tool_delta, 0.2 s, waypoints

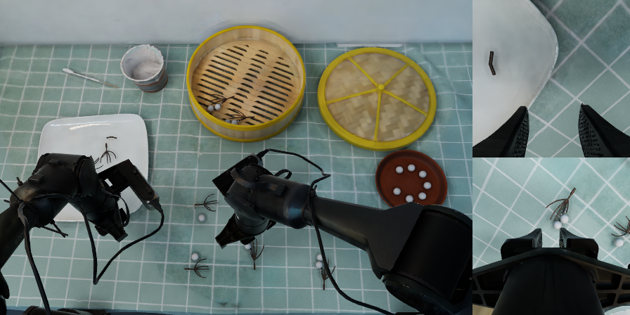R 6 800 185, 1 100 -2, -82 0 -57, 23. L -259 787 207, -1 100 -2, 63 -1 -78, 36. Camera 855, -3 92 38, 100 3 0

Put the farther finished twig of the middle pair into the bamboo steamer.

R517426498501498479499 L564532501500502482501
